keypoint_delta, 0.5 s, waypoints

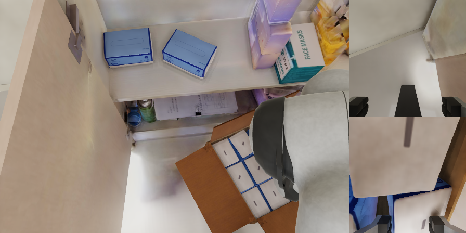R 449 882 69, 44 84 -33, 84 -25 48, 40. L -455 443 254, -1 100 0, 97 0 -26, 78. Camera 1190, 0 96 28, 100 0 0

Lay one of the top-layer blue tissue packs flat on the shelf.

R503485500498501499505497503
